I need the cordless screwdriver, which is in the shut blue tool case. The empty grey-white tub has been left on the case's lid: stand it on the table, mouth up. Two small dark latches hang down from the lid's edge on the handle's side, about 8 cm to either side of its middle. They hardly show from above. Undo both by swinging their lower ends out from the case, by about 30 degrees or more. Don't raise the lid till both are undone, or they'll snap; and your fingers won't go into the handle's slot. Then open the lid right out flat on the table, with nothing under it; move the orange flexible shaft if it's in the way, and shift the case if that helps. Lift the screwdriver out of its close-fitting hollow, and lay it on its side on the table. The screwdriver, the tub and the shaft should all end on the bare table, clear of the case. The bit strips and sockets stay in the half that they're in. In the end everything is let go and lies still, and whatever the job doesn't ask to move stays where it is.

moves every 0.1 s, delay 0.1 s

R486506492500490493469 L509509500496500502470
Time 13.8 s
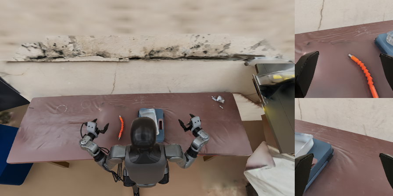C560 R564738355454527585589506546082e560747286 L431742348536528589593494464082e444752284

R472513485500480486469 L519518501492499504470
R462516480500473482481 L525524502489499506483
R459515480501471481500e510489478 L526524502489499507500e507500486
R459515479501471480500e514485479 L526524502489499507500e505499487
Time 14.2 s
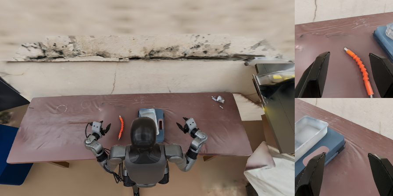C560 R554743349440538570574492567052e561745282 L438750348534540585594495465052e447753281

R457514479501469481500 L528524502489500506500
R457513479502470483500 L529523503490500506500
R460516478501471481500 L526525502489499506500
R461517478500471481500e520482501 L526525501489499506500
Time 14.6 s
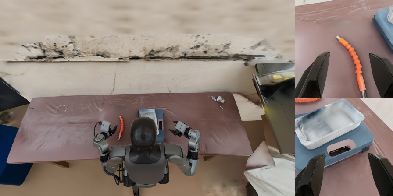C560 R539749342429553546542479588052e566740278 L448759348531553579594496466052e449753279

R461518478500471480500e525477508 L526526501488499506500
R460518477499471482500 L526525500488499507500
R460517477500472483500 L527524501489499507500e520509516
R475512485500483489500 L515513501494498506500
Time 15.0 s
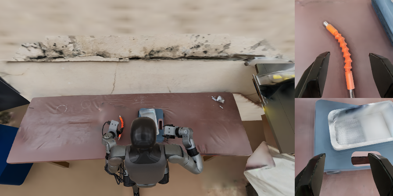C560 R525755334432570520501473596052e572735281 L458768348527566570594497467052e452754281

R490507492499493495500e507492509 L506506500497499504500
R499502498e505494502
hold
L499498501
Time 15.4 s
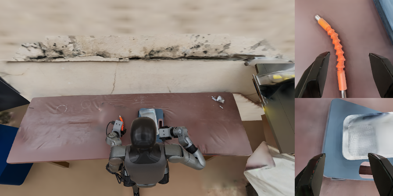C560 R523756332434574516493474596052e574733285 L460770347524570568595499467052e454755283

L498498501
L499498501
L500498501
hold
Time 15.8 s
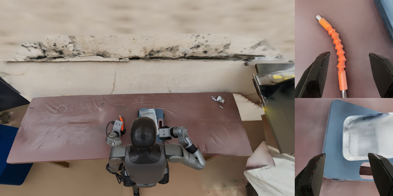C560 R523756332434574516494474596052e574733285 L459770348523569568595499468052e454755283

hold
hold
R490512502500501500491 L496513502501500500494
R480523504500501500491 L492528503501499500494
R476529505500501499494 L491536502
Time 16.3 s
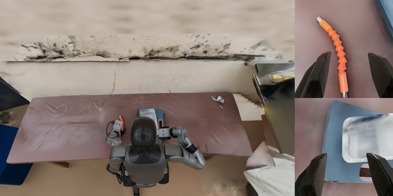C560 R519760334434573517495474596044e573735287 L458775348523569569595499469047e458755280

R476530503 L492533503
R481525502 L496525502
R485520501 L499521500
R491511501500500499460 L500512499499500499460
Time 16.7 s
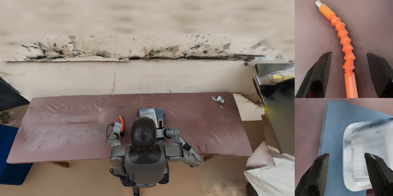C560 R513768334435574516495475597036e571738290 L457783349522569569595501469039e462755277

R495505500500500500460 L501507499499500499460
R498501500501499500472 L501504498499500499468
R498501498500499500488 L501503498499499499487
R498501498500499500488 L501504497499499499489
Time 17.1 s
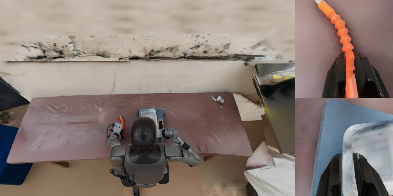C560 R512769335435574518496473596013e570739291 L457783349523568570595501468011e463755277

R499501498499499500488 L501504497498499499489
R499501498 L501504498498500499490
L500506497498499498493
L500506496
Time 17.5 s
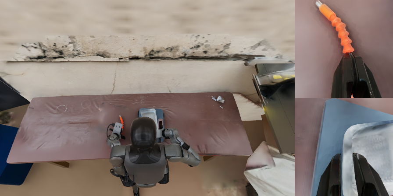C560 R512769335435574518495473596013e570739291 L457783350522567571595502468000e463755277

L501505496
L501505496497500499500
L500505496497500499500
L501505496
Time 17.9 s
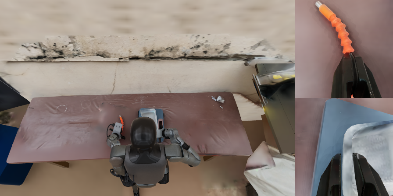C560 R512769335435574517495473596013e570739291 L457783350522567571595502468000e463755277

L500505496
L500505496
L500504496498499499540
L500503496498499499540
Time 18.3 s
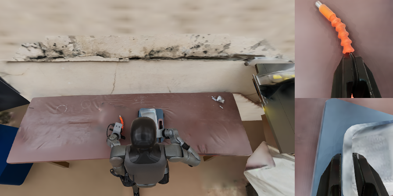C560 R512769335435574517495473596013e570739291 L457783350522567571595501468011e463755277

L500503497498499499528
L501496502501501500509
L501497504
L501499505503501501500
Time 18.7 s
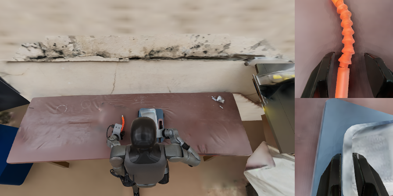C560 R512769335435574517495473596013e570739291 L457786347523571567596498471040e463755276

L501502506503501501500
L500503506503501501500
L500502504
L500501502
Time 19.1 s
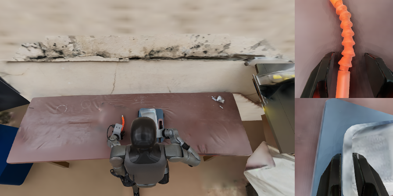C560 R512769335435574517495473596013e570739291 L457787349523569569595500469040e463755276

L500500501501500500460
L500500501500500500460
L500500501500500500475
L500500501500500500481
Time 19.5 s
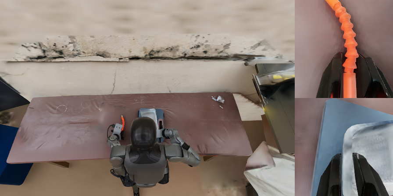C560 R512769335435574517495473596013e570739291 L457787349523569569595500468019e463755276

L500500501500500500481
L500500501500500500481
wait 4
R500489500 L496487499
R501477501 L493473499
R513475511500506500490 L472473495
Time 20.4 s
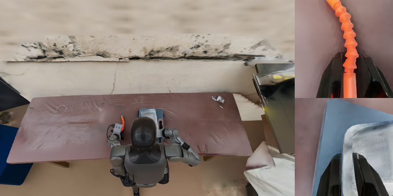C560 R513765335435575516495476597012e570738291 L455784347523571567595498469012e460755276

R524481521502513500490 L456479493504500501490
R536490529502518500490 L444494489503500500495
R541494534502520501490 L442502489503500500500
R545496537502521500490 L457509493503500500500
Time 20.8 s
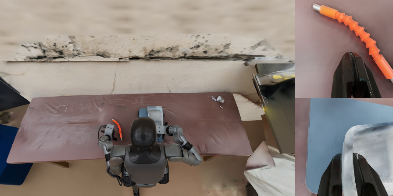C560 R523763342439575527513476596012e571737291 L439782344523571567595498469000e454754276

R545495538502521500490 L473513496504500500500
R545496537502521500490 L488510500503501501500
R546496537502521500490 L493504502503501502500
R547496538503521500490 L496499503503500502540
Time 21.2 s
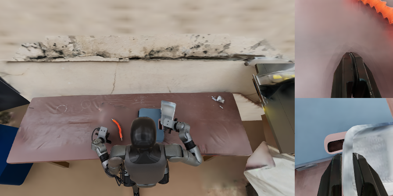C560 R538763353448575540536477590012e572737292 L433787343524569568595498468000e451753276

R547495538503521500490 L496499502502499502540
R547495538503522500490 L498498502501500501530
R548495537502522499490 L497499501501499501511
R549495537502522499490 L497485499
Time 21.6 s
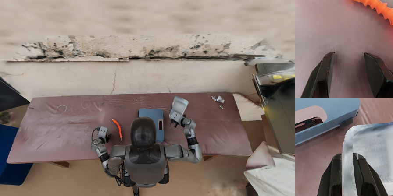C560 R553763365459575552557476579012e572736296 L433787343524569569595499469041e451753276

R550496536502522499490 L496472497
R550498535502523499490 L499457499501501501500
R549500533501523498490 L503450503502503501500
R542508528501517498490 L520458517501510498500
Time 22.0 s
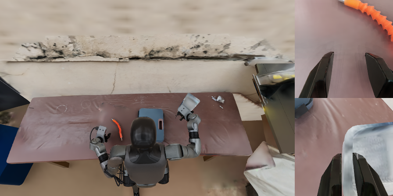C560 R569764377474575561575476561012e571735304 L433776341524570567595498469042e447752278

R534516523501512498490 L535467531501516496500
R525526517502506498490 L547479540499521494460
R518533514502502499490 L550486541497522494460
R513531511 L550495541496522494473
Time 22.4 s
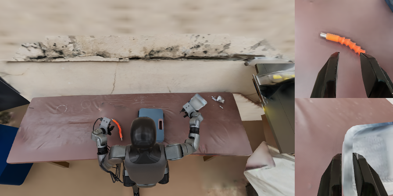C560 R578774382481576562582477553012e569734310 L447767355542568561586492449007e441750290

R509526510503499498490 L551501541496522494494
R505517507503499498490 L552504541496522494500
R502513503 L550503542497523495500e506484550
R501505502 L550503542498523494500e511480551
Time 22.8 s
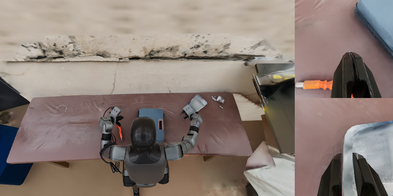C560 R580782384481575564581475553012e567734314 L467767371563566541567482428000e443745311

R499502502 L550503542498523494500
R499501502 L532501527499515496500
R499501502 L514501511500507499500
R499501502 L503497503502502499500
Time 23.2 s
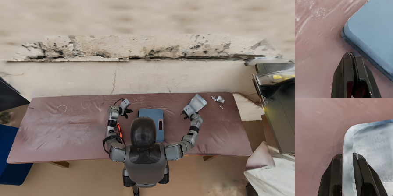C560 R580782384481574564581474553012e567734315 L476770379570565529555476420000e446741321

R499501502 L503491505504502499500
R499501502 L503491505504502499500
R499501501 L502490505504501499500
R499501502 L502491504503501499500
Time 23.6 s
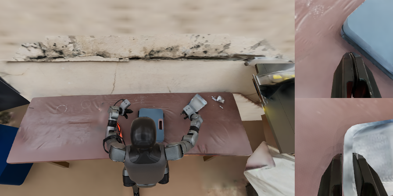C560 R581782384481574564581474553012e567734315 L477769379571565529554477419000e446741321

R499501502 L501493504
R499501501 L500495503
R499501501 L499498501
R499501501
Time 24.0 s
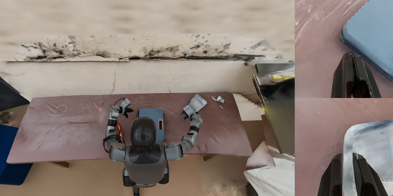C560 R581782384481574564580474553012e567734315 L477768380571563529553478418000e447741322

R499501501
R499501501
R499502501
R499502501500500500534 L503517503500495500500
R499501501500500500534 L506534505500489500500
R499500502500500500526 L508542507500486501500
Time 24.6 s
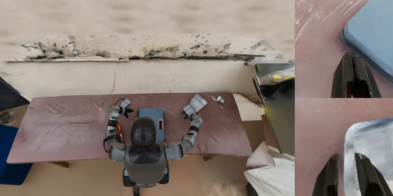C560 R580783383482575563581475553037e566734315 L479773380571563533557477421000e448743321

R500496504501500500507 L508540507500486502500
R500496504 L512525506501491502500
R500497503 L517514504500496501500
R500497502 L520505503
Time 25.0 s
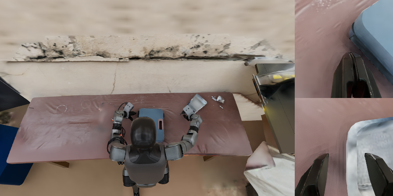C560 R580783384481575564581475553044e566734315 L483782382566563542566478429000e454747319

R500498501 L523503502
R502489497 L526502504
R503480493 L528502507
R503468489 L534501507
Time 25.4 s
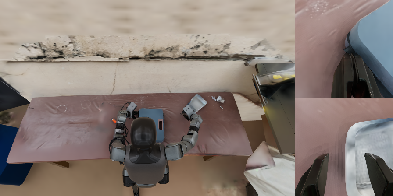C560 R581781382482576563580474554044e568734313 L488783385562565544570479432000e459746320

R502460488 L541500506500504499500
R498464479502496506511 L543499505500504499500
R494472471502491511511 L542500504500504499500
R490483461503485516506 L542500501500504499500
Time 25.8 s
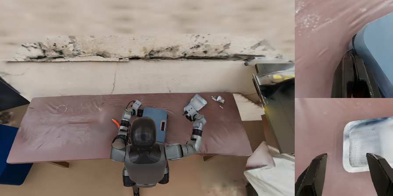C560 R581771374476575561579479557053e572734304 L498784388562565544570480432000e465744324

R487488456504482520500 L542499500500504499500
R485491453504480522500 L543499499500504498500
R486492452505480522500 L544498498500504498500
R483497452505483520500 L544499496500504498500
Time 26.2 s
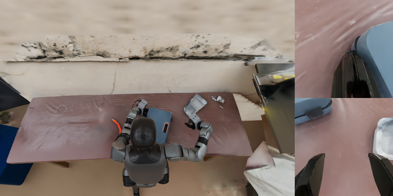C560 R576769358445564553567496574054e574734294 L508784390561566544571481432000e471740327

R481501452505486519500 L544498495500504498500
R477503455506492515500e496503465 L544498493500504498500
R476504457508498512500e493501458 L545498491500504497500
R469506460508500510500 L538499491499504497500
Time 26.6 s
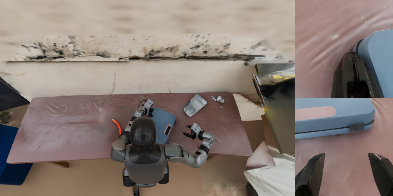C560 R566772338427548549557504582054e570736283 L520783390561565545570481431000e477734330

R466505465510500510500 L532500490499504498500
R467507464509500509500 L522501490499504498500
R468509462508500509500 L518501490499504498500
R468510460507500509500e483499474 L505499495498504498500
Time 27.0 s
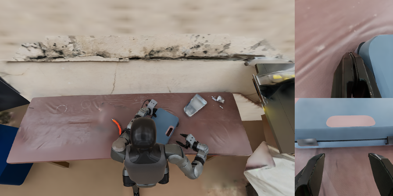C560 R553775327422533553557502582054e564738271 L523783391562564546570481431000e479730332

R469510459507501508500e484498478 L493497500498505499500
R481507471504501506500 L495497500499504499500
R492503486502502503500 L498498501
R500502493 L502499501
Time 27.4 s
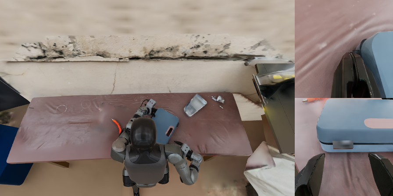C560 R546777319420526554556500583054e560739267 L522783390565563543568477430000e479729333

R501501495 L503499500501502502500
R501501494 L503499499501502502500
R501501494 L503499499501502502500
R501501496 L503499500
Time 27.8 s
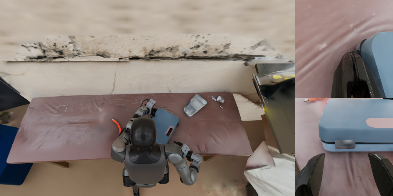C560 R546777318420526554556501583054e560739266 L522782390564564543568478430000e479729333

hold
hold
hold
hold
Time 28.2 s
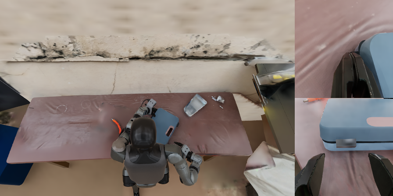C560 R546777318420526555557501582054e560739266 L522782390564564543568479430000e479729333

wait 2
L503502497
L503502497
L502502498
L500502499
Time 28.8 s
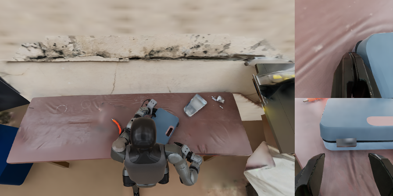C560 R547777318420526555557501582054e560739266 L523782390564564542567479429000e479729333

L500502499
L500502499
hold
hold
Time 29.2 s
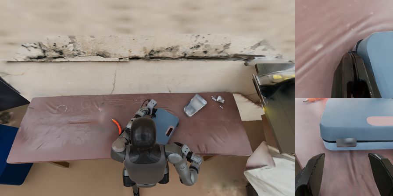C560 R547777318420526555557501582054e560739266 L523783390564564542568479429000e480729333

hold
hold
L504499496
L509499492
L512499488
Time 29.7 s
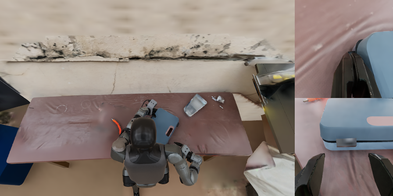C560 R547777318420526555557501582054e560739266 L523784390563564544569480430000e480731331

L516496486
L518497485498504499500
L517498487498504498500
L513499490498504498500
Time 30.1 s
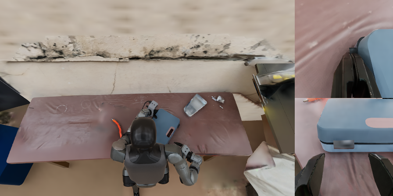C560 R547777318420526555557501582054e560739266 L525783388561565545570482431000e480737327

L511499491498503498500
L500498494498504498500
L490496497498504498500
L491496498498503499500
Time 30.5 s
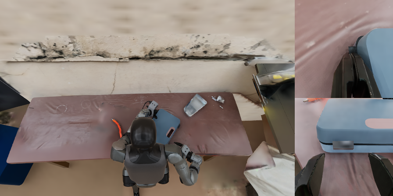C560 R547777318420526555557501582054e560739266 L525782386564564542567479429000e479738327

L493498501
L497501500
hold
L498501500
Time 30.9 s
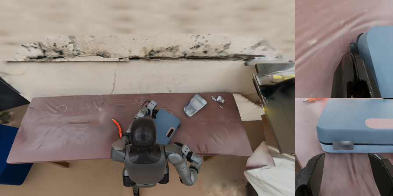C560 R546777318420526555557502582054e559739266 L523781386564564541567478429000e477739327

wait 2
R498501501 L488480501
R496503502 L477459502
R494504502 L466451496502499500500
R494504502e507497503 L461457489503498499500
R494504503e509496504 L454468479505496499500
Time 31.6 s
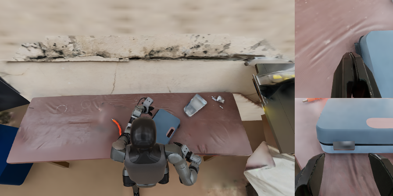C560 R545778318421526555557501582054e560739266 L509768385563564544569480430000e470743324

R494504502 L450474475507494499500
R493504502 L448477472508494499500
R494504503500499500500 L448477473509494499500
R493504502 L446477474509493498500
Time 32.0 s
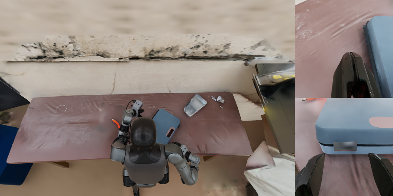C560 R543779319421526555557502582054e561738267 L493762377560561552573485433000e459748317

R493505502 L445478474508493498500
R494504502e504500504 L444478474508493497500
R494504503e505500505 L443479474508493498500
R495502502 L442479474509492498500
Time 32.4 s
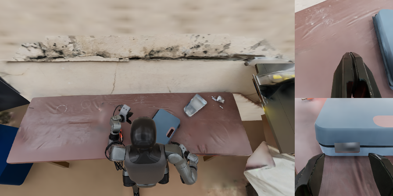C560 R541781319420527554557502582054e561739267 L473756367556555561578489438000e447750306

R496501503 L441478474509492499500
R497501502 L439479474509492499500
R497500503 L438479474509492499500
R497500502 L437480473509491499500
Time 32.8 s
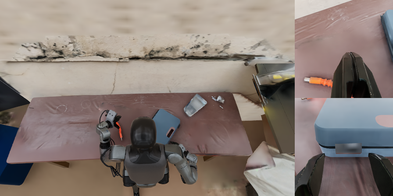C560 R541781320421526555557502582054e561739268 L451749357551547572583494445000e440750293

R496500503 L435481473509491499500
R496501503 L435481472509491500500
R496501502 L435482471508491500500e484484472
R497500502 L457488480505493500500e487487479
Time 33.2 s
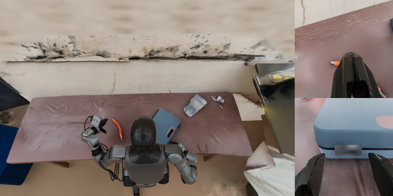C560 R540781321421526555557502582054e561739268 L430743349545540580588498452000e437747286

R497500502 L478492490503496499500
R498500501 L492495497502498499500
L494499497
L495499497
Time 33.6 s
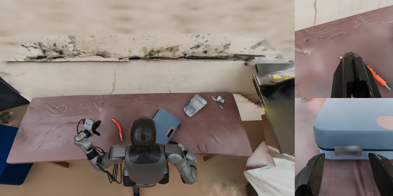C560 R540781321420526554557502582054e561739268 L428742348544538581588498453000e435745283

L495499497
L496500498
L497500499
hold
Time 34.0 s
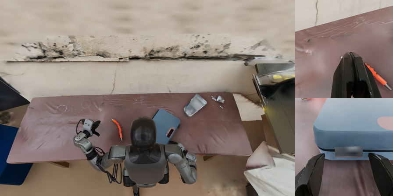C560 R539781321420526554557502582054e561739268 L427742348543538582589498454000e434745283

hold
hold
hold
R500500500500499500460
R500500500500499500460
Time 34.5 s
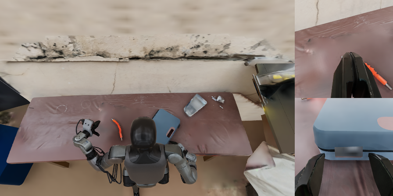C560 R539781321420526554556502583041e561739268 L427742347543538582589498454000e434745283

R500500500500500500460
R500500499500500500469
R500500499500499500469
R500500499500500500469
